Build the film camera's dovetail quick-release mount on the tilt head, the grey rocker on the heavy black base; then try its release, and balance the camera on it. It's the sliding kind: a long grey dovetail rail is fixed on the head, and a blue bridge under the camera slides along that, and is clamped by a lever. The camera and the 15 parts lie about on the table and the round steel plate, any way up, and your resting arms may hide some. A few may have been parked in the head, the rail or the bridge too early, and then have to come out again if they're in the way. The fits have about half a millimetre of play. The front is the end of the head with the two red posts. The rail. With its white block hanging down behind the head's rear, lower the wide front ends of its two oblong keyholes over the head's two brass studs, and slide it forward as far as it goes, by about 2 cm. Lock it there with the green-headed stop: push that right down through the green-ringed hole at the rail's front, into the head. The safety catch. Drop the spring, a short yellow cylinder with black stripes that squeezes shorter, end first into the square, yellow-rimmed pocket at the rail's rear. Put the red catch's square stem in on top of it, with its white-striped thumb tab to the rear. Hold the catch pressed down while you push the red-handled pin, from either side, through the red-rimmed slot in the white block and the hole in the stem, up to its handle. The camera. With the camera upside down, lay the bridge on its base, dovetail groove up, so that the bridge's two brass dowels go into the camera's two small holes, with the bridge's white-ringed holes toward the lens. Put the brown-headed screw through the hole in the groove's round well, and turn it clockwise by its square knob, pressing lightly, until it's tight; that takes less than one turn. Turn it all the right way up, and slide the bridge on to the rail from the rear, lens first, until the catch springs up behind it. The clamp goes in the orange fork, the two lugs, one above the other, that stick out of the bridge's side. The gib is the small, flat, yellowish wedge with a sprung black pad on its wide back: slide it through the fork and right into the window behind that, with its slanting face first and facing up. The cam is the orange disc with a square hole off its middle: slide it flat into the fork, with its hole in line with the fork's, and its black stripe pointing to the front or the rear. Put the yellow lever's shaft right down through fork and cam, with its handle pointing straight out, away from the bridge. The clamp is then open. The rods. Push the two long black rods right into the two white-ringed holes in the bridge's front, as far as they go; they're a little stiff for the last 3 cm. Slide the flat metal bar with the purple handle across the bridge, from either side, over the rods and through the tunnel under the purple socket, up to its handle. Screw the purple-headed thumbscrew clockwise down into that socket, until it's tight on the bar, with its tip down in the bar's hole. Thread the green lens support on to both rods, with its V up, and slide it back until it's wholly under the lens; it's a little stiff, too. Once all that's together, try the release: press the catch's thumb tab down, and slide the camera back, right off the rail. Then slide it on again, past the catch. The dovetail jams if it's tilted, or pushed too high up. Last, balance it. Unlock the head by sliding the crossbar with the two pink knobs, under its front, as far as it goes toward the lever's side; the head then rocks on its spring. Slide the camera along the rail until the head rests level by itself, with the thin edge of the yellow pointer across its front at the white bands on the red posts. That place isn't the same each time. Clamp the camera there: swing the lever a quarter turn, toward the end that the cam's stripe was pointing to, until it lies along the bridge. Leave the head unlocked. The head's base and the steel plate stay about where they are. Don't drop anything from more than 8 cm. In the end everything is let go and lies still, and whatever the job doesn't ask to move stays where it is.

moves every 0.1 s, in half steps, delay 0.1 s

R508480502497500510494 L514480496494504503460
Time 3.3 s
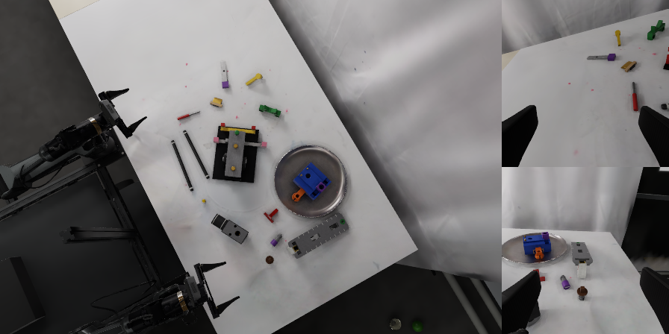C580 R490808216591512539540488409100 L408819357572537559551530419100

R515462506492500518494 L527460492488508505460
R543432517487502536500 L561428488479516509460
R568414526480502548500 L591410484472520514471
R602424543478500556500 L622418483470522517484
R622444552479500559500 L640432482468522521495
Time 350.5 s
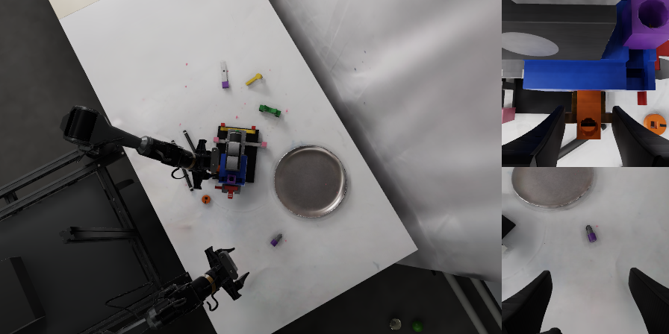C580 R496809229557574536554500416077 L472839305545589496491500400045

R494516494497500505500 L497498505
R493516496497500505500 L497496505
R493516496494500506500 L497496505
R493518496494500506500 L495498504
R494518494496500507500 L497498505
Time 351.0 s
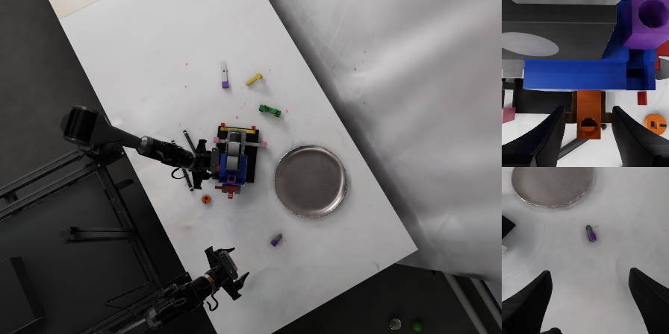C580 R496809229557574536553500416077 L472839305545589496491500400045

R494516494497500505500 L497498505
R492516493497498505500 L495498504
R494518494494498506500 L495496504
R493518496494498506500 L497496505
R493518496496500507500 L495498504
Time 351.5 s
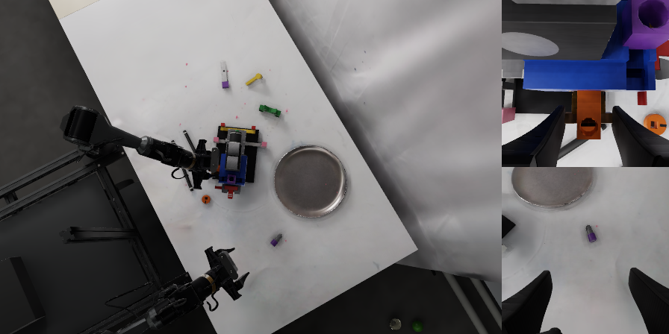C580 R496809229557574536554499416077 L472839305545589496491500400045

R494516494496500507500 L495498504
R493516496497500505500 L497496505
R493516496495500504500 L497496505
R493516496496500507500 L497498505
R494518494496500507500 L500498504
R494518494494500506500 L504498505
R494516494495500504500 L506498506
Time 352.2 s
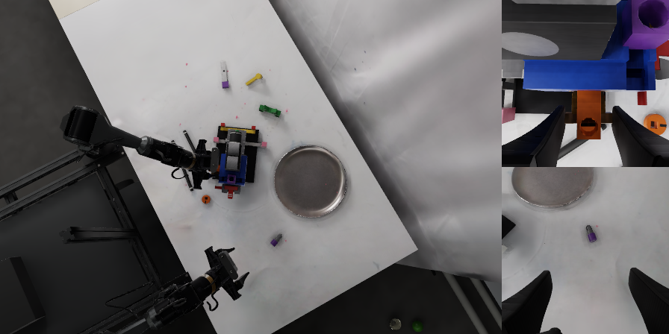C580 R496809229557574536554499416077 L472839305546589496491500400045

R493516496497500505500 L509498505
R494516494496500507500 L509498505
R494518494494500506500 L511496504
R493518496496500507500 L511498504
R491516495497500505500 L511498504
R494516494495500504500 L509496505
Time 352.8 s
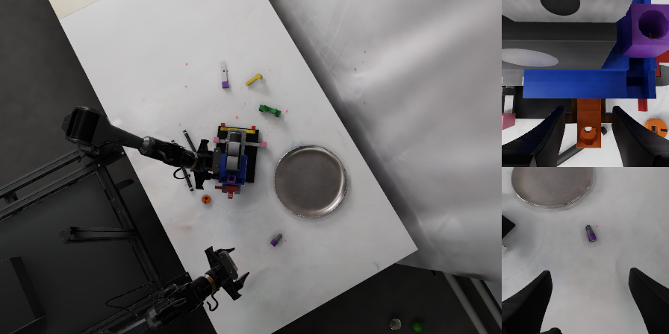C580 R496809229557574536554499416077 L474839305546589496490501400045

R494518494496500507500 L509496505
R493518496496500507500 L509498505
R493518496496498507500 L507498504
R493516496494498506500 L504498505
R493516496495498504500 L503498504
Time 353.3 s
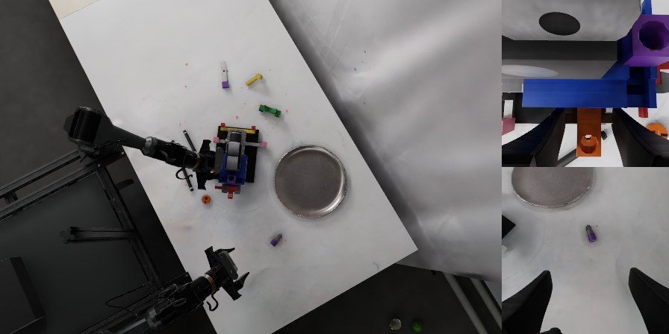C580 R496809229557574536554499416077 L475839305546589496490500400045

R494516494497500505500 L503496504
R494516494496500507500 L503496504
R493518496496500507500 L504498505
R493518496494500506500 L503498504
R493516496497500505500 L503496504
R494516494497500505500 L503496504
R494516494495500504500 L503498504
R494518494494500506500 L504498505
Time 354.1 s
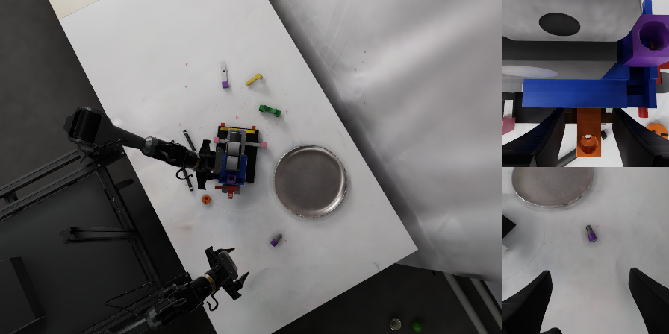C580 R496809229557574536554499416077 L475839305545589496490500400045

R494518494496500507500 L503496504
R494518494496500507500 L503496504
R493516496496500507500 L504498505
R493516496497500505500 L504498505
R493516496497500505500 L503498504
R494516494495500504500 L503496504
R494518494494500506500 L503498504
R493518496496500507500 L503498504
R493518496496500507500 L503498504
R494516494495498504500 L503496504
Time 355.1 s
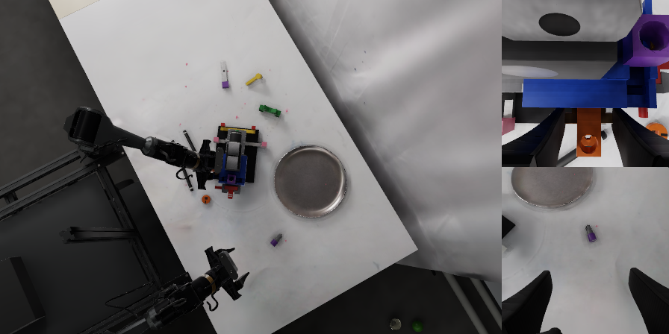C580 R496809229557574536553499415077 L475839305545589496490500400045

R494516494497498505500 L504496505
R493516496496500507500 L503498504
R493518496496500507500 L503498504
R493518496496500507500 L503496504
R493516496495500504500 L503498504
R494516494495500504500 L502500501
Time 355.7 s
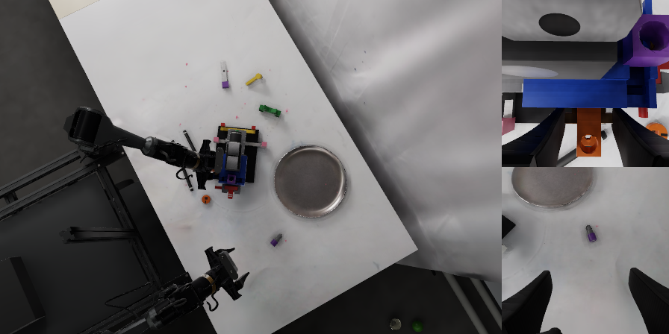C580 R496809229557574536554500416077 L475839305545589496490501400045

R494516494496500507500 L501500498
R494518494494500506500 L501500498500500500516
R493518496494500506500 L501500498500500500516
R494516494497500505500 L501500498501500498510
R494516494497500505500
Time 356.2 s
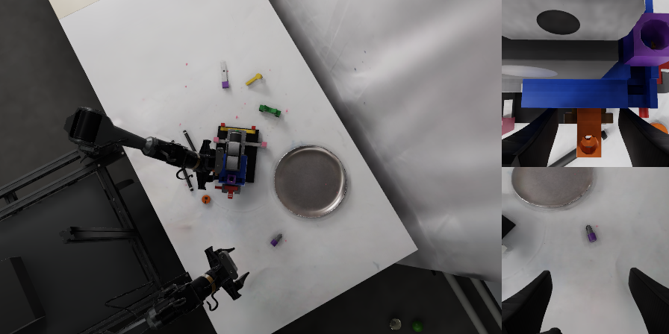C580 R496809229557574536554499416077 L475840305545589496490501400059

R493516496496498507500
R493518496494498506500
R493518496494500506500
R494516494497500505500
R494516494497500505500 L493480501
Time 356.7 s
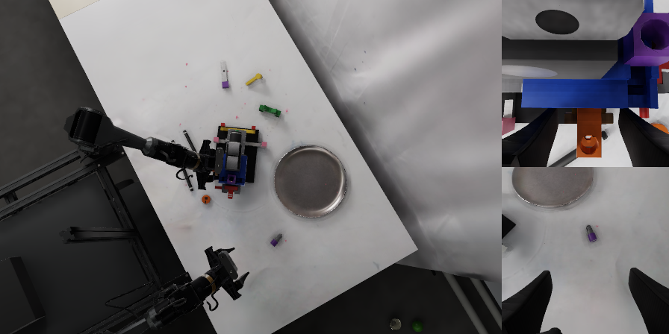C580 R496809229557574536554499416077 L475840305545589497490501400059

R494516494496500507500 L481460501
R493518496496500507500 L484438496497502494500
R493518496496500507500 L488428493496502491500
R493516496497500505500 L498428458487508482494
R494516494497500505500 L507424426480514470494
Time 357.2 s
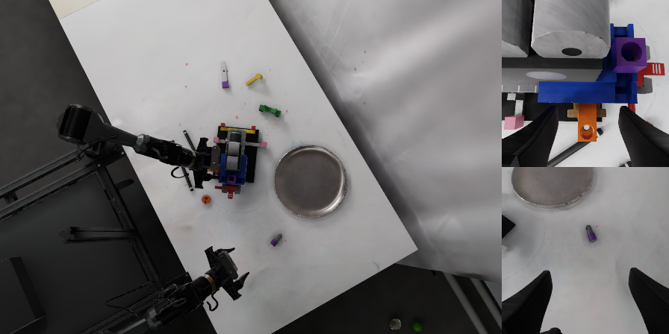C580 R496809229557574536554499416077 L475830304551586495491499400058

R494516494494500506500 L502438385470520460500
R493518496494500506500 L492456363461522455500
R494516494496500507500 L469488366461518455500
R494516494497500505500 L453508378461512455500
R494516494497500505500 L442532424473500458500
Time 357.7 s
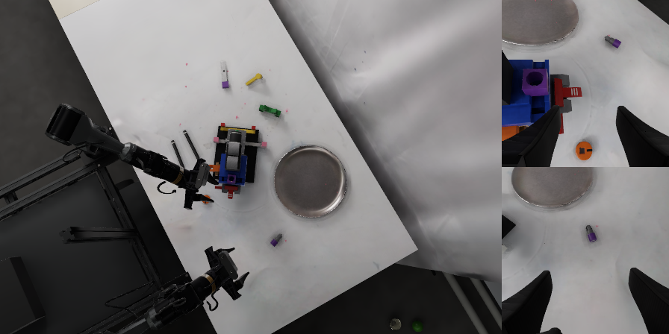C580 R496809229557574536554499416077 L473822280570565469475481405054

R493516496496500507500 L435548464485490462500
R493518496496500507500 L436578517509482468500
R493518496496500507500 L436596549524478472500
R494516494495500504500 L451600560534482484500
R494516494495500504500 L464596556535488494500
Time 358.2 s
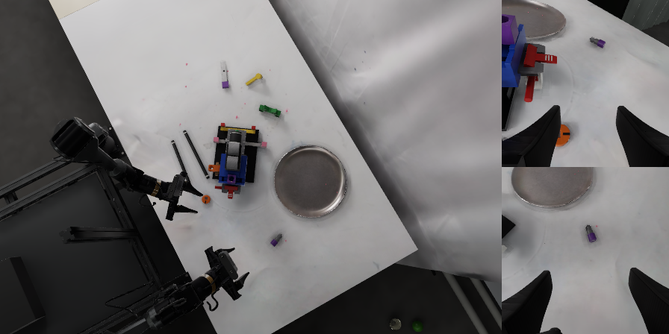C580 R496809229557574536554499416077 L459837276584546472477485404054

R494516494496500507500 L490578534527494501500
R493518496496500507500 L507562520519496503500
R493516496496498507500 L510536510511498504500
R493516496495498504500 L508516502506498501500
R493516496495498504500 L505504503
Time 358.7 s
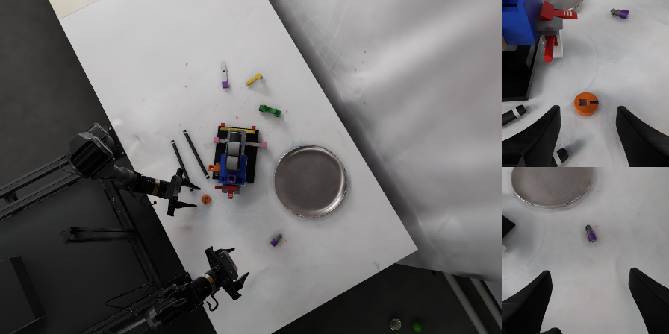C580 R496809229557574536554499416077 L457850281585549482480498402054

R494516494496500507500 L503504504
R494518494496500507500 L503504504
R493516496497500505500 L503504504
R493516496497500505500 L503502504
R493516496496500507500 L502502505
R494518494496500507500 L502502505
R494518494494500506500 L503502504
R493516496495500504500 L501502503
R493516496497500505500 L501502503
R494516494496500507500 L502502505
R494518494496500507500 L502502505
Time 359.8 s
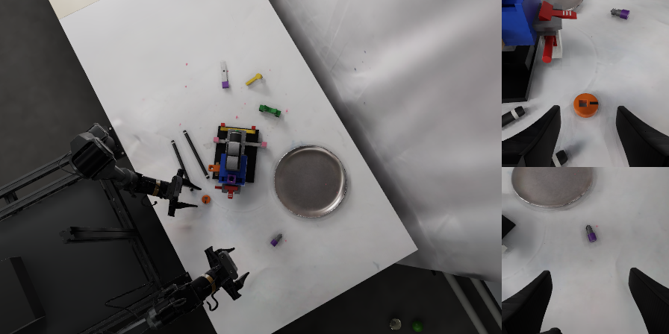C580 R496809229557574536554499416077 L457850281585549482480499402054

R494518494494500506500 L502502505
R493516496495500504500 L501502503
R494516494497500505500 L501502503
R494516494496500507500 L503502504
R494518494496500507500 L502502505
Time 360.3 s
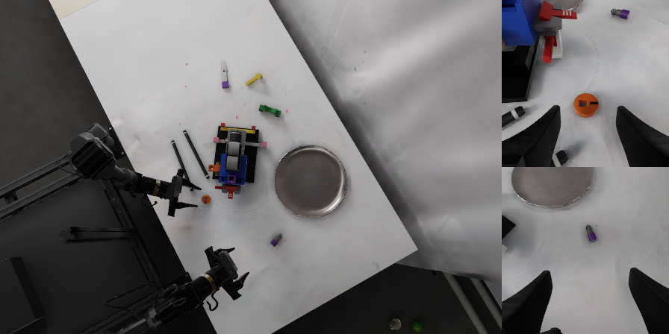C580 R496809229557574536553499416077 L457850281585549482480499402054

R493518496494498506500 L502502505
R493516496495498504500 L503502504
R493516496497500505500 L501502503
R494516494497500505500 L501502503
R494518494496500507500 L503502504
R493518496496498507500 L502502505
R493518496494500506500 L515510502
R493516496495500504500 L527516497
R494516494497500505500 L531520497
